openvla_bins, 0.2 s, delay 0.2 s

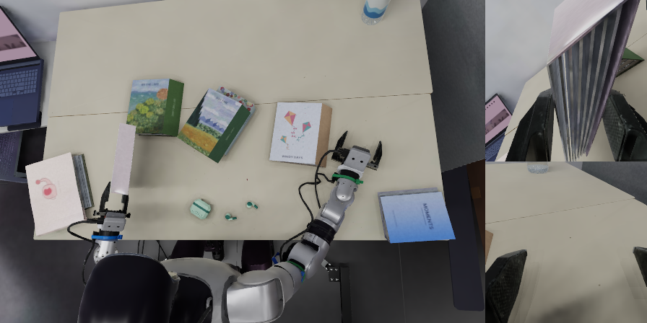R 321 -59 823, 41 -85 32, 90 34 -26, 82. L -331 67 806, 10 -98 17, 87 17 47, 32. Camera 870, -15 -19 -97

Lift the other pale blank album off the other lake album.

128 128 128 128 128 128 255 129 127 128 120 193 116 0
